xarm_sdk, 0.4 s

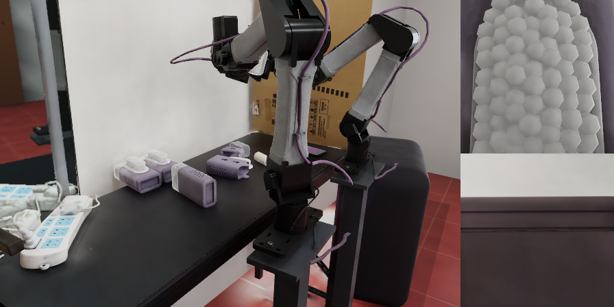R 344 -130 341, 75 62 22, 20 10 -97, 72. L 306 -112 336, 16 -98 -8, -21 -11 97, 72. Camera -272 868 447, 52 -79 -34, -83 -55 0
right.set_servo_cartesian([343.7, -129.7, 341.2, -77.4, -3.0, -51.2])
right.set_gripper_position(680)
left.set_servo_cartesian([306.3, -111.5, 335.5, 94.7, -13.0, 8.1])
left.set_gripper_position(682)

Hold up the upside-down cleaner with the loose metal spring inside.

right.set_servo_cartesian([340.5, -131.7, 343.4, -77.1, -3.5, -51.2])
right.set_gripper_position(850)
left.set_servo_cartesian([306.5, -111.6, 335.1, 94.7, -13.0, 8.1])
left.set_gripper_position(492)
